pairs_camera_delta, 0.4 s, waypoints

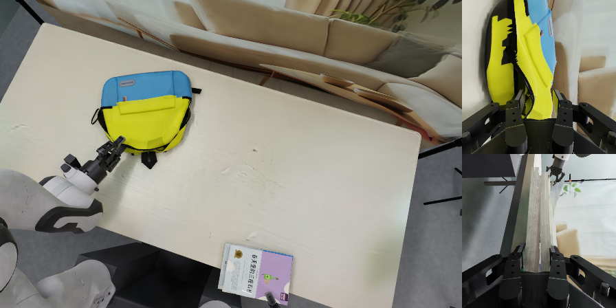R 125 463 897, -44 -86 26, -1 -29 -96, 31. L -379 -33 953, 49 -71 51, 19 -49 -85, 43. Camera 1003, 0 -24 -97

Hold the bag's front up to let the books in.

R: position x=+1 y=-24 z=-44 rotation rx=+0.2 ry=+0.6 rz=-0.5 grip=-31 | L: position x=+2 y=-4 z=+5 rotation rx=-1.6 ry=+0.6 rz=-0.4
